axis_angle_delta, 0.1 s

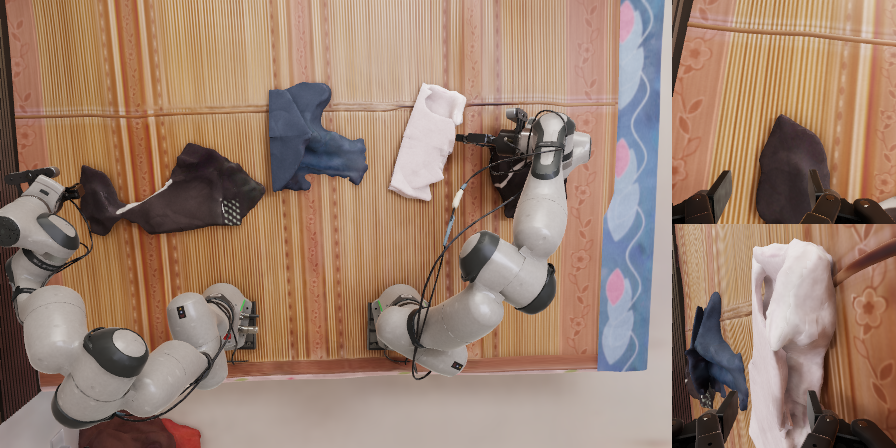R 536 -450 99, 9 81 -58, -7 -58 -81, 62. L 376 702 169, 22 10 -97, 18 -98 -6, 68. Camera 460 -15 1603, -12 -4 -99, 1 -100 4

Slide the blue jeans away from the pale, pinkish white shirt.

right position: 0.1 0.1 -0.7; rotation: 0.13 -0.01 -0.99 7.0; gripper: 6.2
left position: 0.0 0.0 0.0; gripper: 6.8
